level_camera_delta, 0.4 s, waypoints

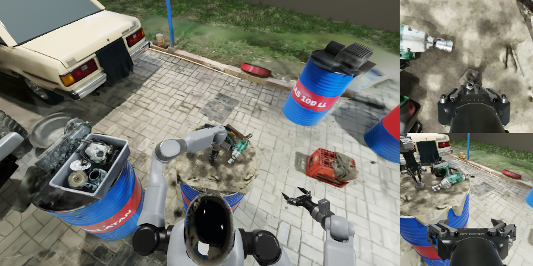R 521 1015 388, -24 57 78, 95 -3 31, 102. L 113 1138 647, 1 100 0, -54 1 -84, 19. Camera 1173, 1 79 62, 100 -1 0

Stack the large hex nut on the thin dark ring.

L499500501500500501515
